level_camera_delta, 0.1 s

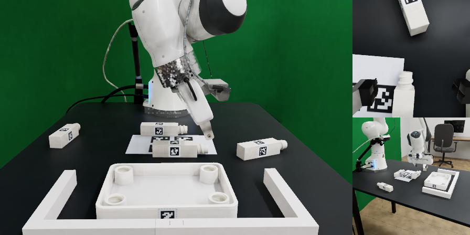R 60 201 639, 42 91 2, 11 -2 -99, 79. Camera 279, 0 28 96, 100 -1 0

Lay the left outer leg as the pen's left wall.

R569491517503484502488
